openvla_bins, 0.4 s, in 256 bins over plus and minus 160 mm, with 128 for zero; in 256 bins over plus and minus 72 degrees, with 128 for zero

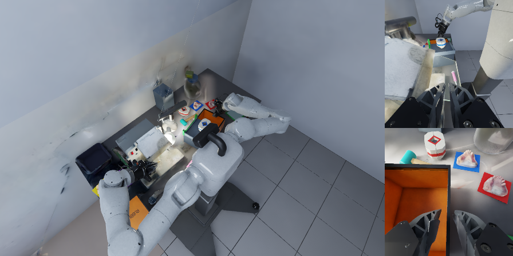R 172 -106 1470, -43 26 86, 55 -69 48, 26. L -202 201 1038, 62 -18 77, 68 61 -40, 6. Camera 1260, 1 -56 -83

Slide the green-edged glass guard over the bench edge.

154 96 118 130 127 137 84 129 128 128 128 128 128 19
